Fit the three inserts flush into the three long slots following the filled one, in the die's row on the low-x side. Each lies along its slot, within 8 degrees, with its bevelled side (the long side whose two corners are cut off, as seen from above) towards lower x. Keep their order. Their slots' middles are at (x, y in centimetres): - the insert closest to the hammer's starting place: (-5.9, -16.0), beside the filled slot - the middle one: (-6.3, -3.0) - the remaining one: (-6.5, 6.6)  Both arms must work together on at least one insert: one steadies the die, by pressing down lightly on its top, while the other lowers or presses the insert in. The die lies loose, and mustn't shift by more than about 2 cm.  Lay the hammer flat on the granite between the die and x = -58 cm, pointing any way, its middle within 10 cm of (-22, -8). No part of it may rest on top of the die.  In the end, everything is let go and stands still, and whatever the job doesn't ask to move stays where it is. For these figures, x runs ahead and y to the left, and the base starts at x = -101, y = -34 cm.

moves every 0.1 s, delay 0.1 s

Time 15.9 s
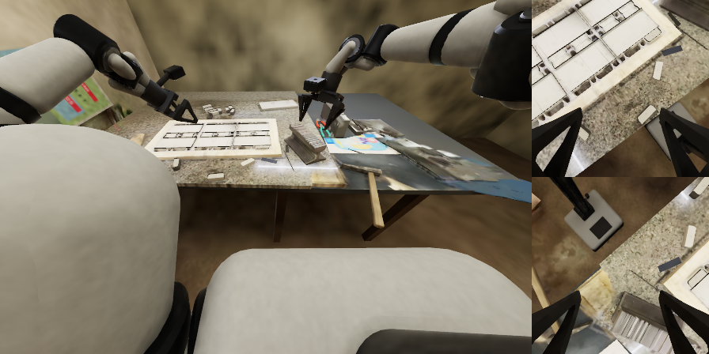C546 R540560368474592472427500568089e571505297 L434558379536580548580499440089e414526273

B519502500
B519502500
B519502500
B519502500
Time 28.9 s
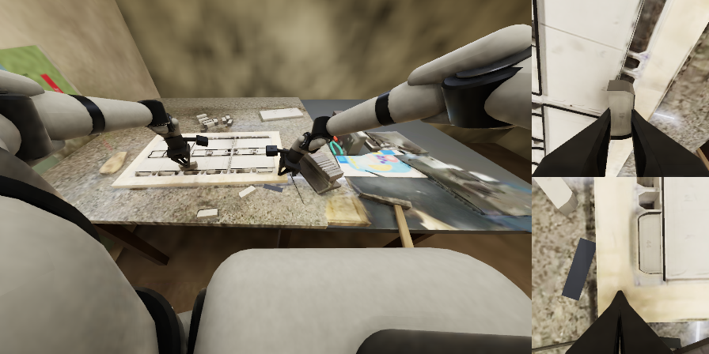C546 R517611357457590500497498600000e573511296 L422602362500600501531501405022e432516279

R502503499 L498506501499513501490
R502504498 L499504502500517501490e494507499
R502503499 L502503502500514500490e494507499
R502504498 L500504499500509499490
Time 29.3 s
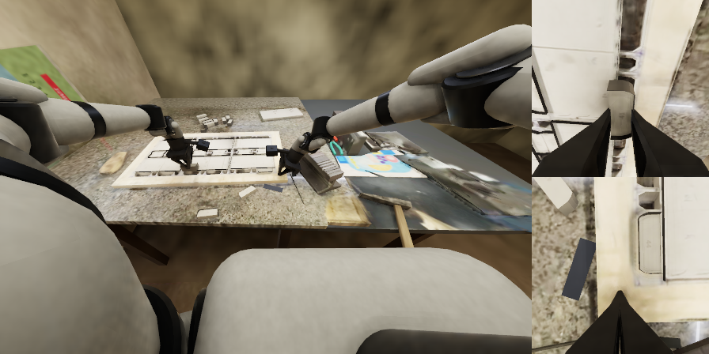C546 R517611357457590500497498600000e573511296 L422604363500600500510500401022e431518279

R502504499 L496503497500504500490
R502503499 L496500499
R502503499 L496498500
R501504498 L497499500
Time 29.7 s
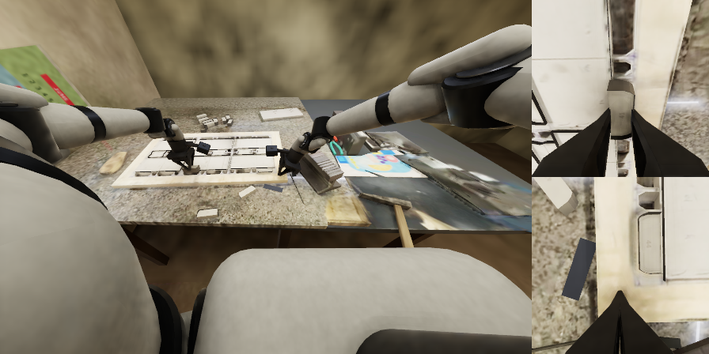C546 R517611357457590500497498600000e573511296 L423606362500600499504499400022e431519279

R502504499 L497499500
R502504499 L497499501
R502504499 L498498501
R502503499
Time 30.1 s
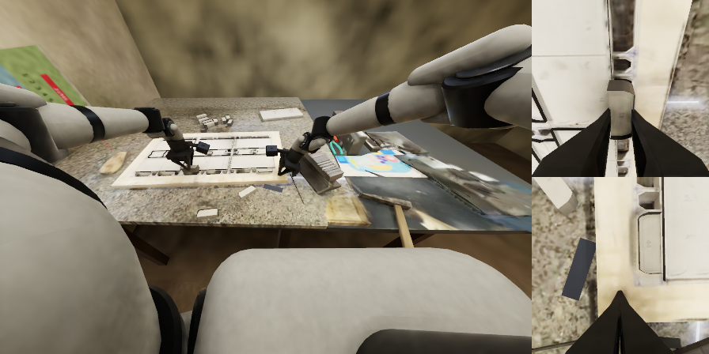C546 R517611357457590500497498600000e573511296 L422605362500600500504500400022e430519279

R502503499
R502504499
R502503499
R502503499
R502504499 L500501498
R502504499 L499502496
R502503499 L499505497
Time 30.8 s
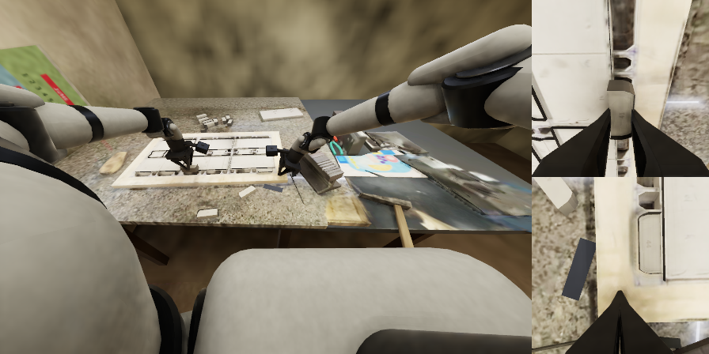C546 R517611357457590500497498600000e573511296 L422605362500600500504500400022e430519279

R502503498 L501507499
R502503499 L501509499
R502504499 L501507499
R502504498 L501507500
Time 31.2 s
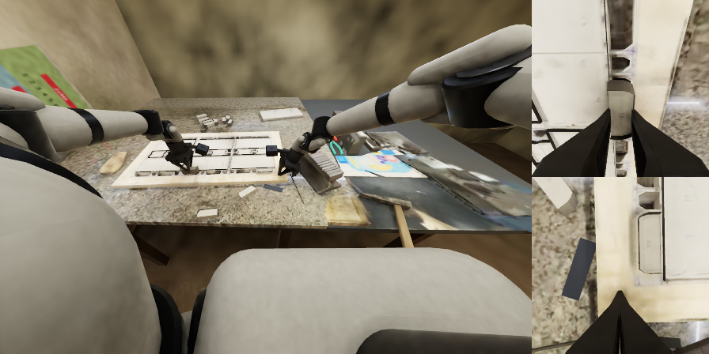C546 R517611357457590500497498600000e573511296 L421607361500600500504500400022e430520279

R502504498 L501508500
R502504498 L501507500
R502504498 L501503500
R501504498
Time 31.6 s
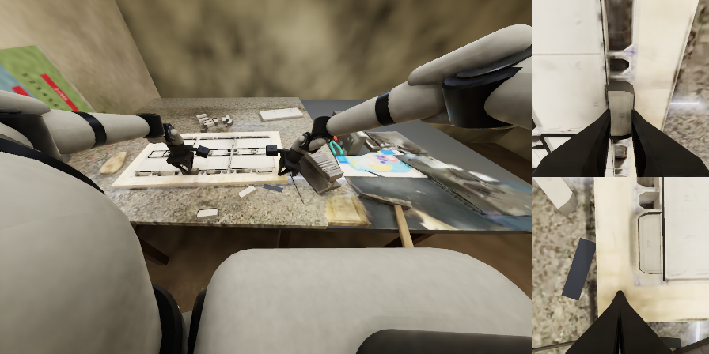C546 R517611357457590500497498600000e573511296 L421609361500600500505500400022e430521279

R502503499
R502504499
R502504498
R501503498
R502503498
R502503499
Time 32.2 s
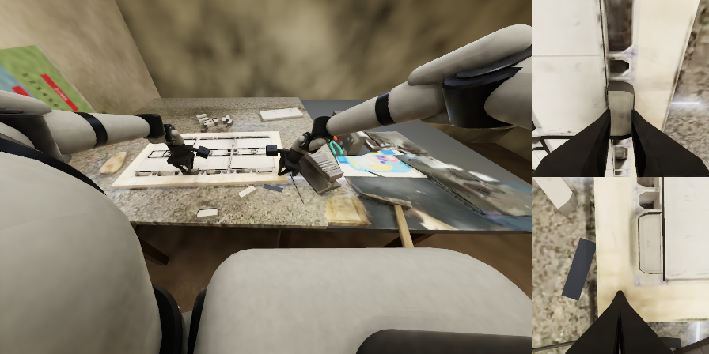C546 R517611357457590500497498600000e573511296 L422610361500600500504500400022e430521279

R502504499
R502503499
R502504498 L500497500
R502504499 L500495500500498500490
R502503499 L497496500
R502503499 L495496501
R502503499 L497499500
